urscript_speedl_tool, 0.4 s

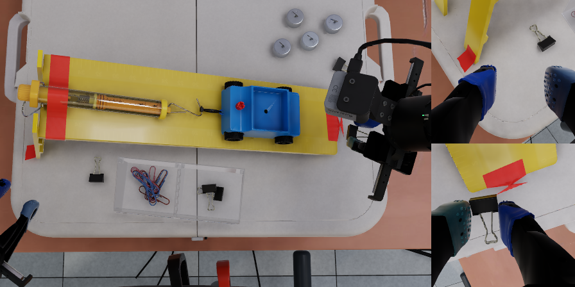R 167 568 103, -30 95 9, 34 1 94, 19. L -252 544 20, 42 68 61, 82 0 -57, 37. Camera 638, -2 99 16, 100 2 0

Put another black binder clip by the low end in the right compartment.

speedl(in_tool([0.105, -0.082, 0.000, 0.01, -0.06, -0.02]), a=5) # right
rq_move(255) # right
speedl(in_tool([0.000, 0.000, 0.000, 0.00, 0.00, 0.00]), a=5) # left
rq_move(161) # left
